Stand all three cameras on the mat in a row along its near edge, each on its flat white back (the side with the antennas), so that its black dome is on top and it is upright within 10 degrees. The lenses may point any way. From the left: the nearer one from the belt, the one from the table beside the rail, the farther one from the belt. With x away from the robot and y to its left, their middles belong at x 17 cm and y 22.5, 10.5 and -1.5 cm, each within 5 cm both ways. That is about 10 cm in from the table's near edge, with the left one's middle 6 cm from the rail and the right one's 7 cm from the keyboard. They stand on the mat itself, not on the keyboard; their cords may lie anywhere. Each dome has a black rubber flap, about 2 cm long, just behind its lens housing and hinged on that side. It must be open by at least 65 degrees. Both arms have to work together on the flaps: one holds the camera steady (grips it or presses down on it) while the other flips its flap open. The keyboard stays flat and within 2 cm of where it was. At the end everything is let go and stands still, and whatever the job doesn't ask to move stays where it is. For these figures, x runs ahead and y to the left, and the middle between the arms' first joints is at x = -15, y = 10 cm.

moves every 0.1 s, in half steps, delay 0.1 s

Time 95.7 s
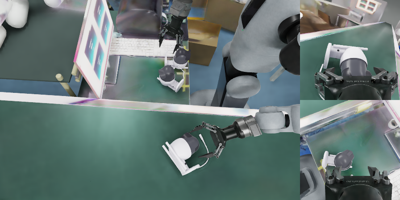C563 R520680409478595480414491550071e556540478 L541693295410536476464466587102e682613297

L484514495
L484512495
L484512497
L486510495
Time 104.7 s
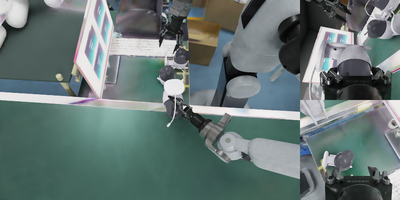C563 R520680409478595480414491550071e556540478 L521685345435522573529596497086e638616258

L493500520479522519490
L493500520479524519490
L493502518479524519490e443482482
L493500520479524519490e441478481
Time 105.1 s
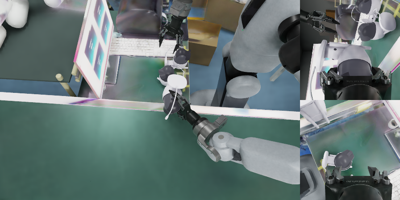C563 R520680409478595480414491550071e556540478 L521686351446527580513596477086e629615255

L493502520479524519490
L493502520481524521490
L493502518481524521490
L493504518481524519490
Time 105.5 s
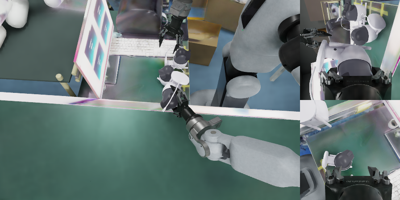C563 R520680409478595480414491550071e556540478 L521687355457533584494592461086e617610252

L493504520481524521490e426462491
L495504520481524521490
L497506518481524519490
L497508518481526519490
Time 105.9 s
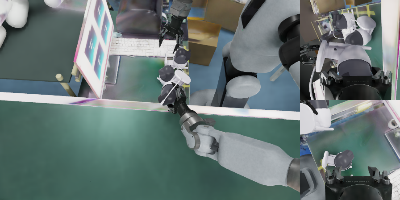C563 R520680409478595480414491550071e556540478 L521689360468540586473583451086e603603250

L493506518483526521490e420454509
L495508518483526521490
L497512518483526519490
L495510518483526521490
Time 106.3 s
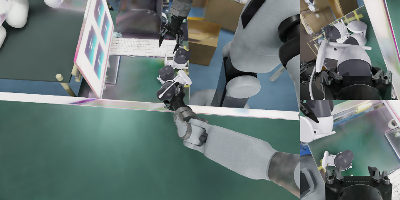C563 R520680409478595480414491550071e556540478 L522691364479548585452570448086e588595252

L493512516483526521490
L495514516483524521490
L493514516483524521490e459486516
L495512516483526521490e461488516
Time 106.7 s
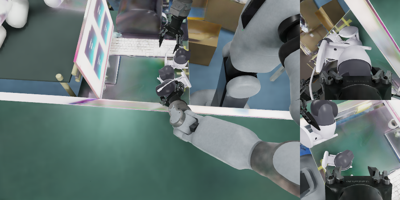C563 R520680409478595480414491550071e556540478 L521695367487557581432554451086e576589256

L495514516485526521490
L495516516485526521490
L495520514483526521490
L491520516485526521490
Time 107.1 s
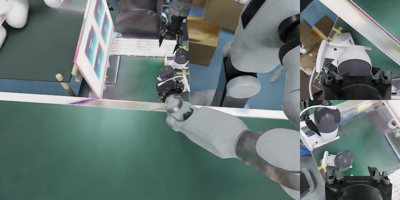C563 R520680409478595480414491550071e556540478 L522699370493566575416537460086e567586261

L493522514487526519490
L493524512487524519490
L494516508491516514490
L496516508493514512490e479504513
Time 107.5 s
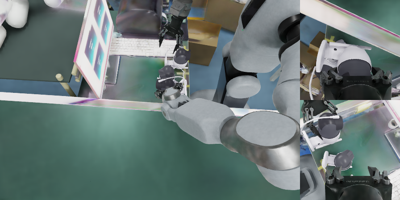C563 R520680409478595480414491550071e556540478 L521704372497573568406521473086e558583267

L494522508491518516490e475504517
L494522510491516514490
L494518510493514512490
L494518510493514512490
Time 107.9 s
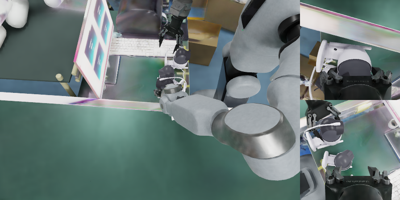C563 R520680409478595480414491550071e556540478 L521708373497577564402510484086e552583270

L494518510493514512490
L496516510496514510490
L496514506498508506490
L496514504500504504490
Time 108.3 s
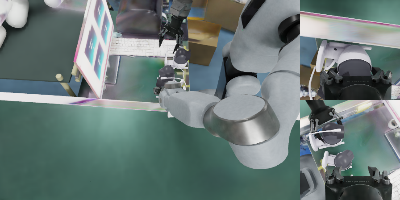C563 R520680409478595480414491550071e556540478 L520712374498580560400502493086e548583275

L496514504500502504490
L496512504500502502490
L496508504500502502490
L496508502
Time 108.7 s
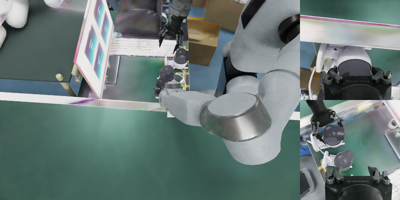C563 R520680409478595480414491550071e556540478 L520715375497581559400500495086e545584276

L498508502500502502490
L496508504
L496508504502502502490
L496508504502502502490
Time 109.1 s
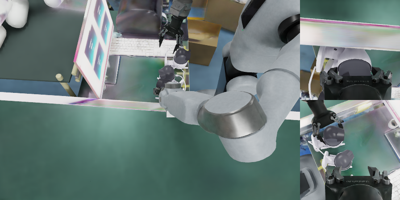C563 R520680409478595480414491550071e556540478 L520717375497581559400499497086e544584278

L496510502500502502490
L496508502
L496508504500502502490e498512500
L496508504
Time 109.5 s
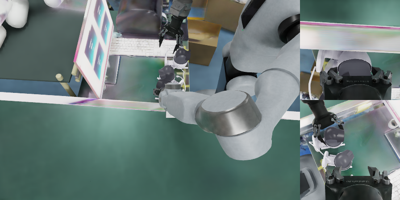C563 R520680409478595480414491550071e556540478 L520719375497581558400497499086e543586279

L496508504500502502490
L494506500
L496500502
L496498502
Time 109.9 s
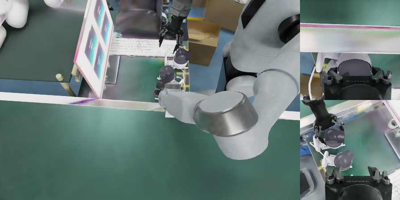C563 R520680409478595480414491550071e556540478 L520720375497582557400496501086e542587279

hold
hold
hold
hold
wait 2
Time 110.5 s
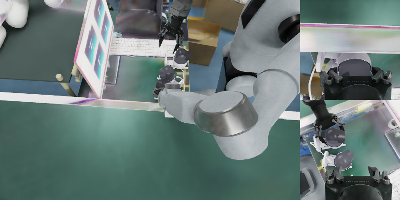C563 R520680409478595480414491550071e556540478 L519720376497582558400496501086e542587279

hold
L500504500
L500508500
L500510500
L500510500
L498510500
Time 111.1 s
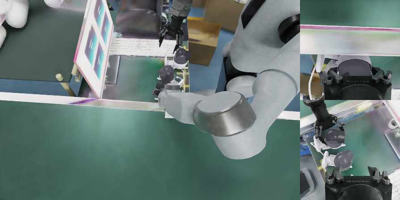C563 R520680409478595480414491550071e556540478 L520722376497582558400496500086e542588279

L498510500
L498510500
L498510500
L498510500
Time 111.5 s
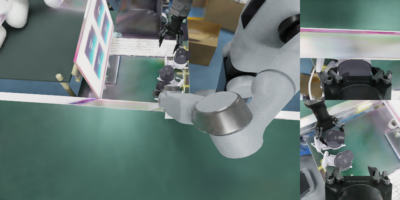C563 R520680409478595480414491550071e556540478 L520724376497581558400497500086e541589280

L498510500
L498510500
L498508500
L498510498
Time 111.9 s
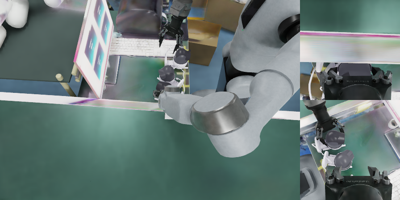C563 R520680409478595480414491550071e556540478 L520725376497581558400497500086e540590281

L498512496
L500500500
L500500500500500500490
hold
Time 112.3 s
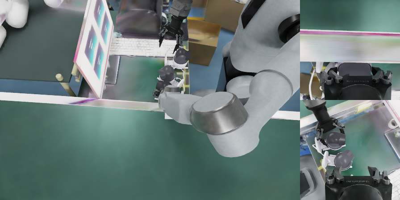C563 R520680409478595480414491550071e556540478 L520725377497581559400496500086e540591281

hold
hold
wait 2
R499508472
R496518444502502498500
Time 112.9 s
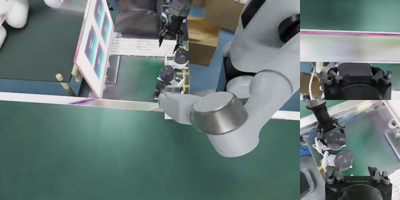C563 R520681408478595480414491551071e555540477 L520725377497581559400496501086e540591281

R495520436
R493520436502500498500e452538462
R493522432504502498500e449548468
R495522432
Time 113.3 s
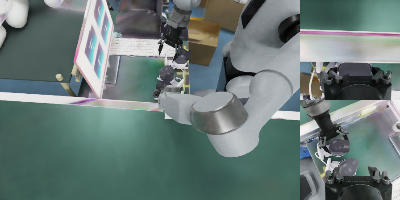C563 R519685397479596482415491552071e548544468 L520725377497581559400496501086e540591281

R495524432
R493526438502500498500
R492526442e459554474
R492514464e468552503
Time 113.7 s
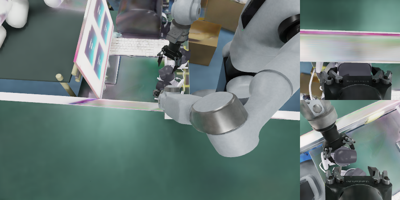C563 R518689384480597484415491552071e540551459 L520725377497581559400496501086e540591281

R497522476
R493526486
R495528488e478544503
R494524492e480544509
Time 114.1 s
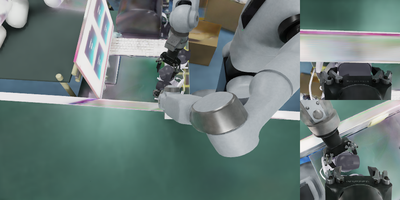C563 R517694380480597484415491552071e535559458 L520725377497581559400496501086e540591281

R496518490
R494514494
R494512494
R496514494e490530506
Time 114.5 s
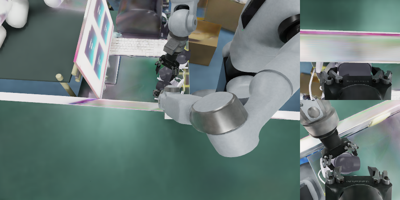C563 R516697379480597484415492552071e533565459 L520725377497581559400496501086e540591281

R496514494e488532509
R498512492
R496506496
R496502498
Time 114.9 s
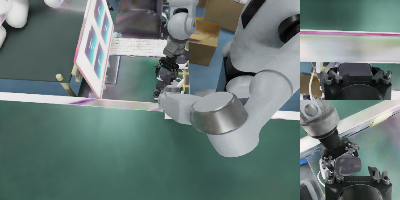C563 R516699378481597484415492552071e531569460 L520725377497581559400496501086e540591281

hold
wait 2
R500506498500502502500
R500510498502504506500
R504512498
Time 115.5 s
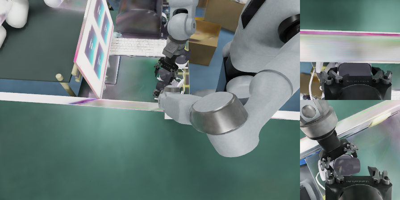C563 R515700378478596484416490553071e531570460 L520725377497581559400496501086e540591281

R506512498e494526510
R502510500e493528518
R500508496
R496506498
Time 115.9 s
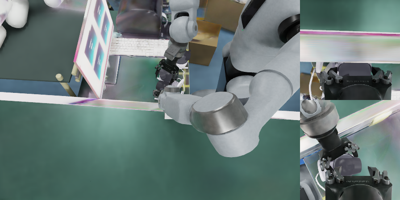C563 R516702377478596485416489553071e530574460 L520725377497581559400496501086e540591281

R500500500
R500500500
hold
hold
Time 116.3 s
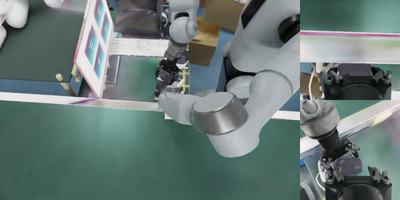C563 R516702377478596485416489553071e529574460 L520725376497581559400496500086e540591281

R496500504
R492498506
R488498509
R488498507
R486498509
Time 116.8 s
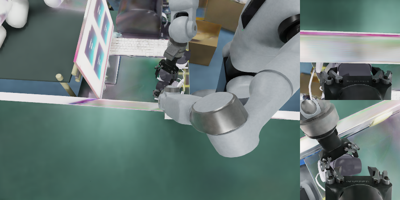C563 R515702377478596484416490553071e530574461 L520725376497581559400496500086e540591281

R484500511e501504516
R486498511e501504514
R490504506
R492504504
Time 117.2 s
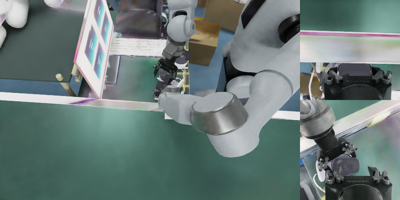C563 R514702378478596484416490553071e530575462 L520725376497581559400496500086e540591281

R492504504
R492500506
R494498506
R494498506
R500500500
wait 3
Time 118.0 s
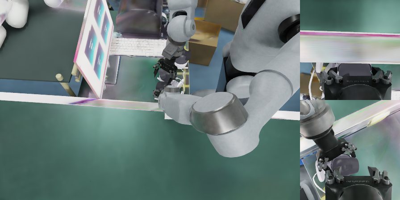C563 R514702378478596485416489553071e530575462 L520725376497581559400496500086e540591281

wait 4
R496500504498498500500
R494498506
R492498508
R492504508
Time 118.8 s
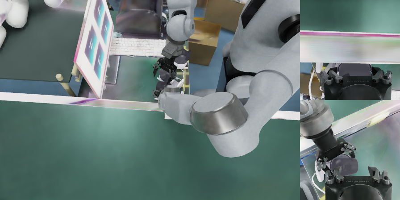C563 R513702379478596484416490553071e530575463 L520725376497581559400496500086e540591281

R488506507
R486506509
R484504511
R481502513
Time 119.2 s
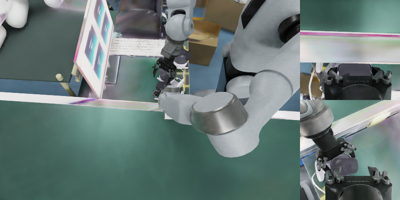C563 R513702379479596483415491552071e530575464 L520725376497581559400496500086e540591281

R479496515
R479492517e506482500
R481488515e506476498
R486488511
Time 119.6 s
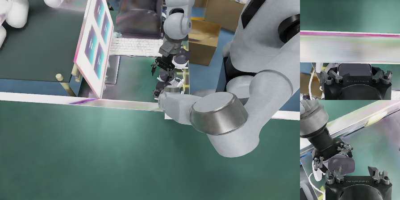C563 R511701380479596483415491553071e530574465 L520725376497581559400496500086e540591281

R484492511
R483496513
R479498515
R475500517
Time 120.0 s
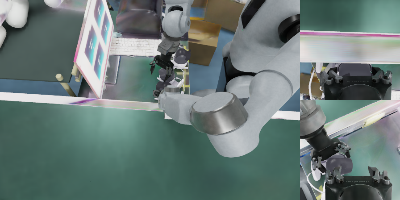C563 R510700381479596483415491552071e531572465 L520725376497581559400496500086e540591281

R471504521e504488496
R465506525e504486496
R477478533504504504500
R488450540504504504500
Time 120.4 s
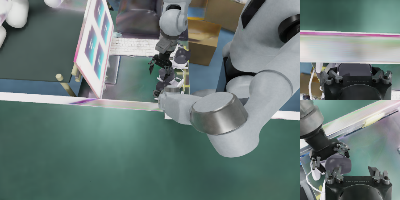C563 R508699383480596482415492552072e532569466 L520725376497581559400496500086e540591281

R524440545
R554448540
R541472528e527456515
R516492509e512474495
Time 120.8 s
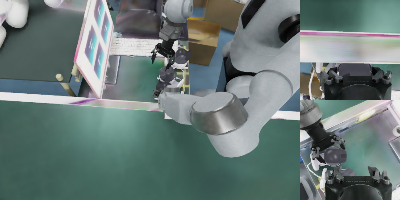C563 R512690391478596484416490553071e538562472 L520725376497581559400496500086e540591281

R500504500
R500508498
R500500500
R500500500
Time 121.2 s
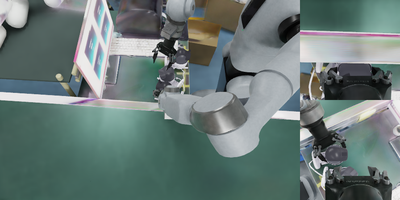C563 R513690391478596484416490553071e539559472 L520725376497581559400496500086e540591281

hold
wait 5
R500492508 L500500500500500500517
R501484518 L500500500500500500517
R501480524 L500500500500500500514
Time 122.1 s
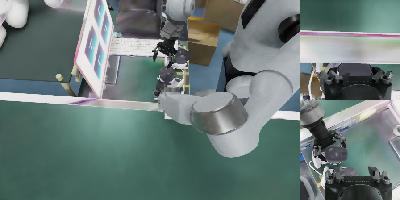C563 R512689392478596483416490553071e539558472 L520725376497581559400496500092e540591281

R503480524e524464503 L500500500500500500505
R503480524e526458497
R501480526
R503486518 L500490494
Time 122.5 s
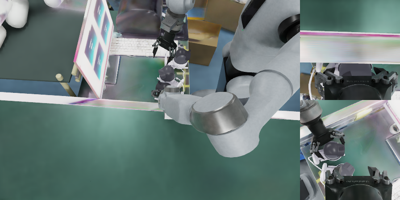C563 R513685397478596483416490553071e544552474 L520725376497581559400496500102e540590280

R503488512 L501480488
R504488508e517472487 L501472484
R502488508e519466483 L501472484
R500488510 L501472484
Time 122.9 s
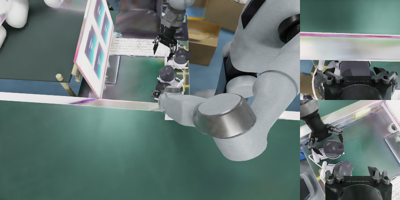C563 R513682399478596483416490553071e546549475 L520722374497581559400496501102e543588278

R504490510 L501472486
R504488508 L501472486
R504486508e516476493 L501472488
R502484506e519474487 L501470488
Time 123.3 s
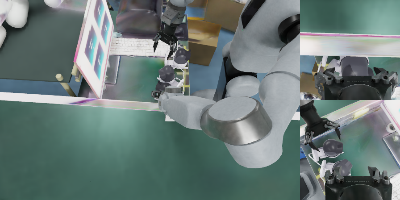C563 R513680400478596483416490553071e549546474 L520717371497581559400496500102e547585275

R502486506 L500472490
R502488504 L500474490
R504490504 L500476490e527496479
R504490504 L500478492e525498481
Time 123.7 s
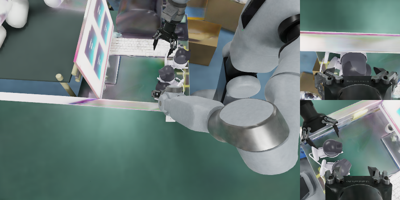C563 R513677401478596484416490553071e552542473 L520712368497581558400496501102e551582272

R504492504e512482489 L500478498
R504492502e513480487 L500480500
R502492504 L500482498
R502494504 L500484498
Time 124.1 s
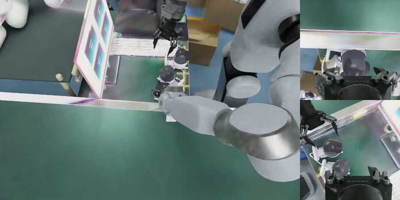C563 R513676401478596483416490553071e554540472 L520708367497581559400496500102e555581269

R504496504 L500484498
R504496504 L502486498
R504494502e508488492 L500488498
R502494502e508488490 L500488500
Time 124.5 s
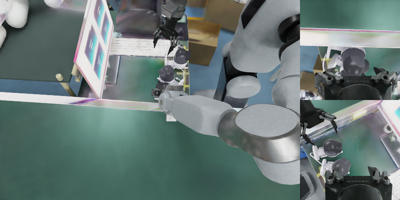C563 R513675402478596483416490553071e554539472 L520706367497581559400496500102e557580268

R502496502 L500488500
R502496504 L500488500
R502496502 L500488498
R502496502 L500488498
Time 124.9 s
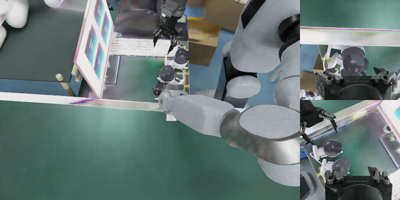C563 R513674402478596483416490553071e556537471 L520704366497581559400496501102e558579267

R502496502 L502488498
R502494502 L502488500
R502494502e508490492 L500488500
R504496502e508488492 L500488500
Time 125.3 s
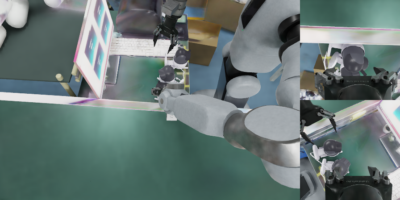C563 R513673402478596483416490553071e556537471 L520702366497581559400496501102e559578266

R504498504 L500492500
R504500502 L502496500
hold
hold
